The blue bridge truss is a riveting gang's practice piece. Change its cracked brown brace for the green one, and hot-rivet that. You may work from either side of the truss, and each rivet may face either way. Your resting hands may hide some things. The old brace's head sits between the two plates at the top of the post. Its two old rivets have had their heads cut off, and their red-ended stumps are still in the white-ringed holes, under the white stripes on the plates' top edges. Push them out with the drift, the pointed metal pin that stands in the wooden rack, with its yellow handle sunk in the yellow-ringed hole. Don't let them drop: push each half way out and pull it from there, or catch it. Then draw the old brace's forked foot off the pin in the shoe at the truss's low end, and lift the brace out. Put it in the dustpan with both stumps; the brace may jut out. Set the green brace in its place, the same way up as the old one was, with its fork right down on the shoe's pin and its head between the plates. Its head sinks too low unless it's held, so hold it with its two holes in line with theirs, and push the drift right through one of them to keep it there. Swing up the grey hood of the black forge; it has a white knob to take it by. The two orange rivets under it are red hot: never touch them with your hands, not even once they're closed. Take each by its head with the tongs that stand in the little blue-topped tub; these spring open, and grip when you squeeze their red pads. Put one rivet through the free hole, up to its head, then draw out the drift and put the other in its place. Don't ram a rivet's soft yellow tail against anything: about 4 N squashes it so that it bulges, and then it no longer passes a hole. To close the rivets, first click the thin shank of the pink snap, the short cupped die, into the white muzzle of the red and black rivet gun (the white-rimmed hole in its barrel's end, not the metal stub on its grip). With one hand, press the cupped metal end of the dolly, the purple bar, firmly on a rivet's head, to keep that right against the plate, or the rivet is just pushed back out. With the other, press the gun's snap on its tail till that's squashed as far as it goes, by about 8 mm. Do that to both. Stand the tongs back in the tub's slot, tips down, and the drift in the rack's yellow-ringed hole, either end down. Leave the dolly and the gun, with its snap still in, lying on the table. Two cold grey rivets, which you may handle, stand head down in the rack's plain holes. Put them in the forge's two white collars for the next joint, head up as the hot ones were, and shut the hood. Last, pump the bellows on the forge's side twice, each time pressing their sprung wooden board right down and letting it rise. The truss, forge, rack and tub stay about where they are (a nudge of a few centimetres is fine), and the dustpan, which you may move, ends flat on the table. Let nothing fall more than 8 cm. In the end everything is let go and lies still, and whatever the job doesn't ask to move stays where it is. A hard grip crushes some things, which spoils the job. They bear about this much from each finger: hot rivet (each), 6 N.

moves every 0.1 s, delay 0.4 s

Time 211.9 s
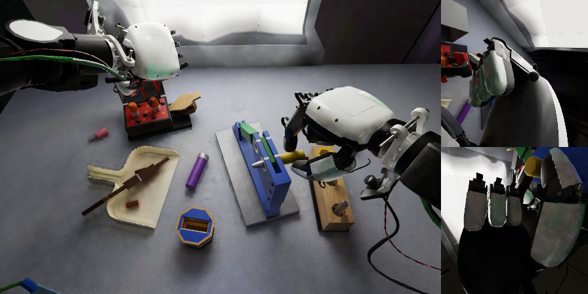C556 R527591305414550489525522406016 L459591354487598517586503552036

L500500500500500500506
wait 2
L500493500
L499486499
L500480500
L499476501
L499476501
L499476501
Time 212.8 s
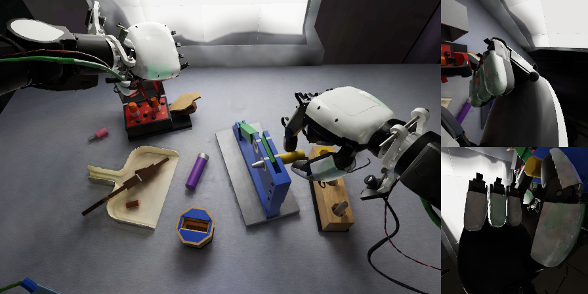C556 R527591305414550489525522406016 L459591354486598516586504552036

L499475501
L499473501
L499476496501501495500
L498480492501501492500
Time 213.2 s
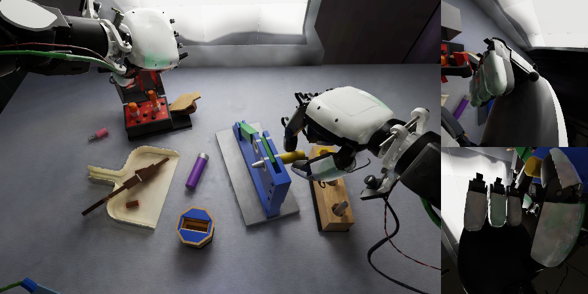C556 R527591305414550489525522406016 L459586354486598515586504552036

L495485480499500487500
L493487473499500483500
L490489468498498481500
L487493467497496482500
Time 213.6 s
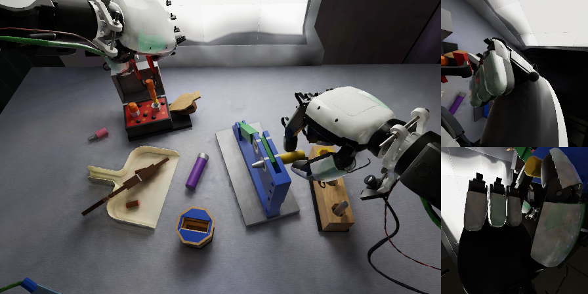C556 R527591305414550489525522406016 L460577353490598516586501551036

L489496469496495483500
L493499469495494483500
L498503471493493484500
L501508471492493484500
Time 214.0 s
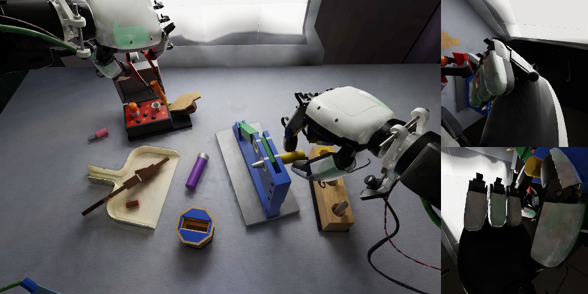C556 R527591305414550489525522406016 L462572344514598515584480550036

L505511474491493485500
L507514474489493486500
L510515476489494486500
L512516477489494486500
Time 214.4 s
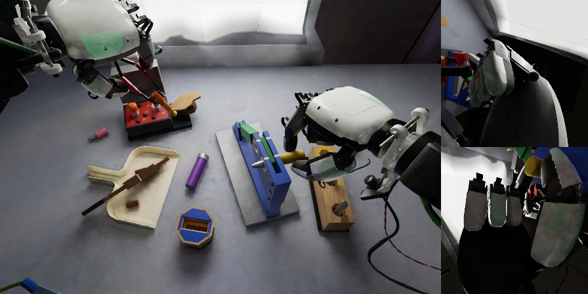C556 R527591305414550489525522406016 L462571334537592512572464559036

L514516478489493487500
L516516479489493486500
L517514479489493486500
L515513480489493486500
